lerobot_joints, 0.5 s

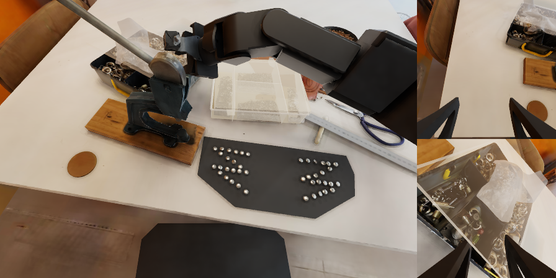R joints -63 19 69 -87 -26 32 33, 606 90 84, 37 73 -58, 80 7 60, 41. L joints -31 -57 54 123 77 -3 -72, 410 450 179, 73 -13 -67, -17 -99 1, 64. Torso joints 140. Base. Camera 218 23 383, 50 0 -87, 0 -100 0
{"right_j1.pos": -63.0, "right_j2.pos": 18.7, "right_j3.pos": 69.2, "right_j4.pos": -87.4, "right_j5.pos": -26.1, "right_j6.pos": 31.9, "right_j7.pos": 33.1, "right_grip.pos": 41, "left_j1.pos": -31.1, "left_j2.pos": -57.4, "left_j3.pos": 54.1, "left_j4.pos": 123.2, "left_j5.pos": 76.6, "left_j6.pos": -2.7, "left_j7.pos": -71.7, "left_grip.pos": 64, "t1.pos": 140.0, "forward.pos": 0.0, "left.pos": 0.0, "turn_left.pos": 0.0}

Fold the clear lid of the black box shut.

{"right_j1.pos": -63.0, "right_j2.pos": 21.5, "right_j3.pos": 69.5, "right_j4.pos": -90.7, "right_j5.pos": -26.0, "right_j6.pos": 32.0, "right_j7.pos": 33.7, "right_grip.pos": 43, "left_j1.pos": -31.1, "left_j2.pos": -57.4, "left_j3.pos": 54.1, "left_j4.pos": 123.2, "left_j5.pos": 76.6, "left_j6.pos": -2.7, "left_j7.pos": -71.7, "left_grip.pos": 64, "t1.pos": 140.0, "forward.pos": 0.0, "left.pos": 0.0, "turn_left.pos": 0.0}
